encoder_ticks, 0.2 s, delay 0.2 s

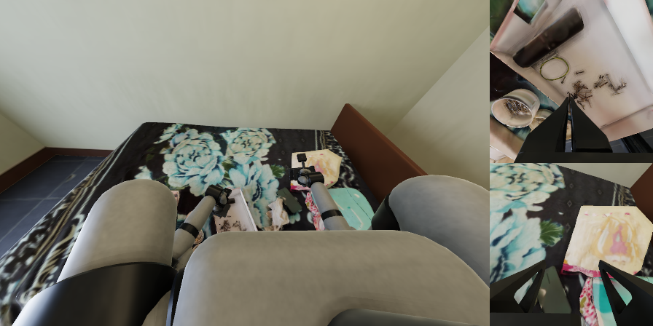R joints 6 15 0 -98 1 40 1, 584 -284 200, 73 -14 -67, 0 -98 21, 89. L joints 10 24 -20 -104 5 76 -9, 380 167 88, 8 -5 -100, -39 -92 1, 3. Torso joints 684. Base. Camera 67 59 824, 68 -2 -73, -1 -100 2
2122,2214,2053,935,2058,2506,2060,89,2163,2316,1822,864,2100,2915,1950,3,684,0,0,2048

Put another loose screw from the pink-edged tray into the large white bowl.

2122,2214,2053,935,2058,2506,2060,89,2202,2435,1925,838,2161,2820,1908,1,684,0,0,2048
